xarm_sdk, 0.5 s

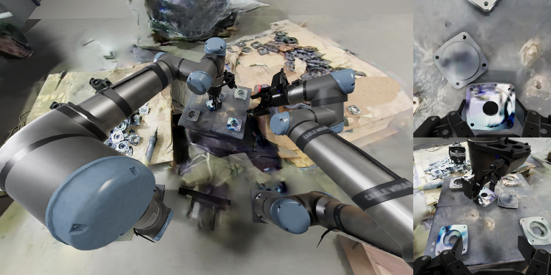R 477 -200 87, 23 70 -67, 95 -31 0, 87. L 531 -23 9, 0 0 -100, -90 -44 0, 76. Camera 96 -23 567, 38 5 -93, 5 -100 -3
right.set_servo_cartesian([477.1, -200.0, 87.4, 179.7, -47.9, 72.0])
right.set_gripper_position(847)
left.set_servo_cartesian([531.1, -23.3, 9.2, 180.0, -0.1, -64.2])
left.set_gripper_position(737)

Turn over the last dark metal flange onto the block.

right.set_servo_cartesian([477.6, -194.9, 90.5, 176.4, -49.3, 75.0])
right.set_gripper_position(850)
left.set_servo_cartesian([530.7, -22.9, 46.2, 173.0, -5.8, -64.8])
left.set_gripper_position(520)
